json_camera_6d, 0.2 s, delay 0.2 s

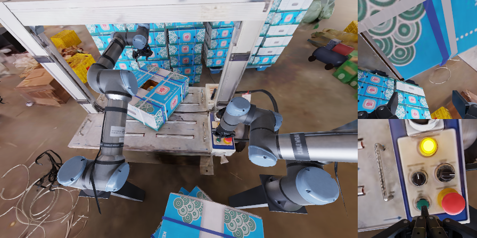R 242 109 744, 5 52 85, 98 15 -14, 0. L -319 -496 1078, -31 38 87, -81 37 -46, 87. Camera 757, -4 -60 -80
{"right": {"position": [0.242, 0.109, 0.744], "rotation": [0.202, -0.839, 0.506, 0.978, 0.149, -0.144], "gripper": 0.000}, "left": {"position": [-0.319, -0.496, 1.078], "rotation": [0.495, 0.847, -0.192, -0.810, 0.370, -0.456], "gripper": 0.087}}

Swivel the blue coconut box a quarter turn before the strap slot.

{"right": {"position": [0.242, 0.110, 0.744], "rotation": [0.201, -0.839, 0.506, 0.978, 0.148, -0.143], "gripper": 0.000}, "left": {"position": [-0.311, -0.499, 1.084], "rotation": [0.452, 0.868, -0.204, -0.832, 0.327, -0.448], "gripper": 0.088}}
